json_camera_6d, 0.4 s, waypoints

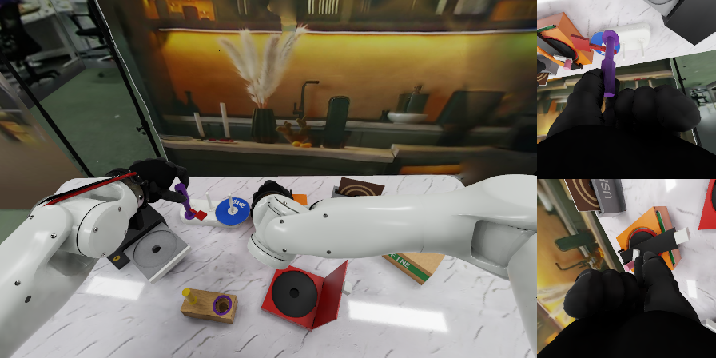R 28 104 647, 14 68 72, 13 71 -69, 2, tips 11 -139 185, 11 -162 187, 10 -130 121, 20 -128 110, 29 -125 98. L -199 33 589, 45 53 72, -29 -68 68, 18, tips -36 142 181, -36 180 182, -16 137 116, -2 136 108, 9 134 100. Camera 702, -2 -71 -71
{"right": {"position": [0.028, 0.104, 0.647], "rotation": [0.982, -0.189, -0.012, 0.128, 0.711, -0.692], "gripper": 0.002, "thumb": [0.011, -0.139, 0.185], "index": [0.011, -0.162, 0.187], "middle": [0.010, -0.130, 0.121], "ring": [0.020, -0.128, 0.110], "little": [0.029, -0.125, 0.098]}, "left": {"position": [-0.199, 0.033, 0.589], "rotation": [-0.846, 0.510, 0.152, -0.287, -0.678, 0.677], "gripper": 0.018, "thumb": [-0.036, 0.142, 0.181], "index": [-0.036, 0.180, 0.182], "middle": [-0.016, 0.137, 0.116], "ring": [-0.002, 0.136, 0.108], "little": [0.009, 0.134, 0.100]}}

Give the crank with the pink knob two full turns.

{"right": {"position": [0.026, 0.053, 0.678], "rotation": [0.992, 0.125, -0.013, -0.101, 0.727, -0.679], "gripper": 0.040, "thumb": [-0.004, -0.123, 0.194], "index": [0.001, -0.177, 0.195], "middle": [0.010, -0.130, 0.121], "ring": [0.020, -0.128, 0.110], "little": [0.029, -0.125, 0.098]}, "left": {"position": [-0.199, 0.034, 0.589], "rotation": [-0.846, 0.511, 0.152, -0.288, -0.678, 0.676], "gripper": 0.000, "thumb": [-0.036, 0.142, 0.181], "index": [-0.036, 0.180, 0.182], "middle": [-0.016, 0.137, 0.116], "ring": [-0.002, 0.136, 0.108], "little": [0.009, 0.134, 0.100]}}
